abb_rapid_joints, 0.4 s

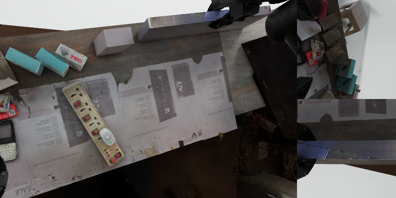R joints -46 -47 54 -81 25 25 81, 497 -346 131, 0 1 -100, 100 0 0, 27. L joints 56 14 27 -134 15 21 -25, 267 348 152, 79 -19 -58, -25 -97 -2, 105. Camera 332 126 732, -6 -33 -94, -20 -92 33
T_ROB_R: MoveAbsJ [-46.5,-47.0,53.5,-80.9,25.5,25.1,81.3], vmax, fine, tool0;
T_ROB_R: g_MoveTo 26.9;
T_ROB_L: MoveAbsJ [55.7,13.6,27.0,-133.7,14.6,21.0,-25.0], vmax, fine, tool0;
T_ROB_L: g_MoveTo 105.1;

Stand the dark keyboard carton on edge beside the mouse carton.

T_ROB_R: MoveAbsJ [-46.8,-46.6,53.8,-80.5,25.8,25.1,81.4], vmax, fine, tool0;
T_ROB_R: g_MoveTo 66.4;
T_ROB_L: g_MoveTo 105.2;
